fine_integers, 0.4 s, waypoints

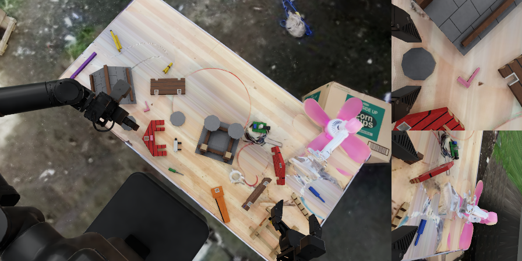R 473 -354 131, 76 19 -61, 23 -97 -2, 108. L 327 345 25, 0 -1 -100, 10 -99 1, 77. Camera 342 -12 985, 14 11 -98, 62 -78 0
47325,-35389,13145,-27041,-3082,-13177,10780,32685,34542,2535,31287,1615,-14,7750

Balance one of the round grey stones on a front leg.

47325,-35389,13145,-27041,-3082,-13177,10780,32576,34536,549,31292,1622,-34,7821
